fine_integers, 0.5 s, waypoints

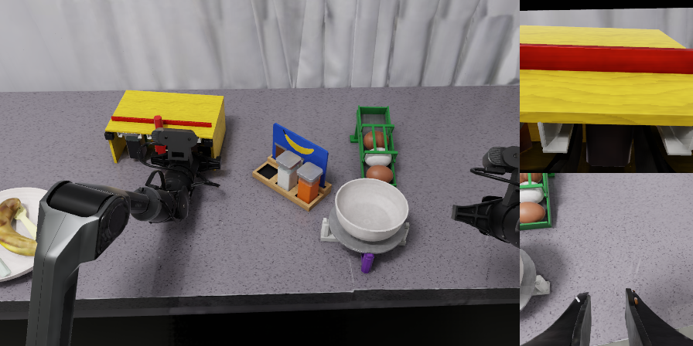R 232 -351 185, 73 -14 -66, -18 -98 0, 24. L 570 141 40, 99 -11 -10, -11 -99 1, 42. Camera -251 0 726, 72 0 -69, 0 -100 0
23153,-35055,18550,27863,-2538,12493,2351,56970,14086,4028,22658,-1216,20562,4234

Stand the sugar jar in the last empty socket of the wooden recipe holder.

23158,-35053,18546,27863,-2546,12500,2388,57114,14326,4374,22695,-1312,20524,4121
